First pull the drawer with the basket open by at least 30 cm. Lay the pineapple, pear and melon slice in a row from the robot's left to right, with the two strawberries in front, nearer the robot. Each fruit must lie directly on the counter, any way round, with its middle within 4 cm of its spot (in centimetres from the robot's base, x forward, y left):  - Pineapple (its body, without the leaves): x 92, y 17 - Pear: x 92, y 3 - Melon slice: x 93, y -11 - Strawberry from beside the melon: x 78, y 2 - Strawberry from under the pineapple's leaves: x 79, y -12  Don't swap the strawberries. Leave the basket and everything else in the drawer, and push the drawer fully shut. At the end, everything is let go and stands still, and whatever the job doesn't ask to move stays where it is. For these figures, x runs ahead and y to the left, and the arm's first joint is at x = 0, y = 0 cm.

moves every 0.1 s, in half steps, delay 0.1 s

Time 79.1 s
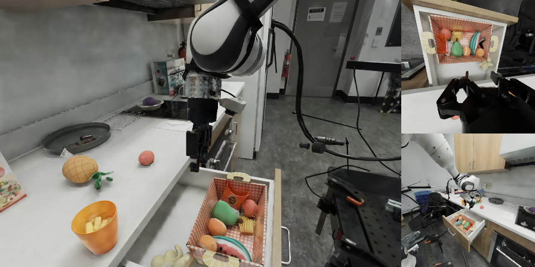C526 R498573351491596472472471409067e597448332

R563538438492506499500
R552532450494504499500
R550540454496502500500
R547546457496500500500
R552556455494500499500
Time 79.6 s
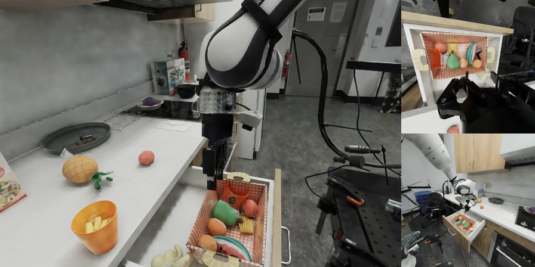C526 R508581343495595468468468411067e599447330

R542548463
R537558468496500500500
R533568473496500500500
R533580473494500499500
R526574479
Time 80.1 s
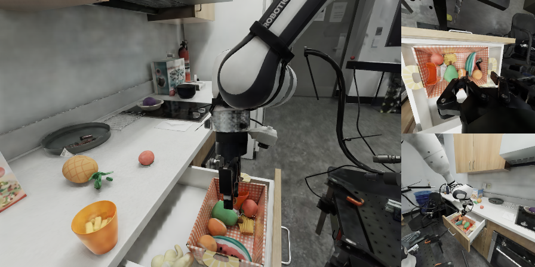C526 R517591337498593464467466412067e598448331

R520570483496500500500
R514562487496500500500
R511554489
R508548492
R505542493498500504500
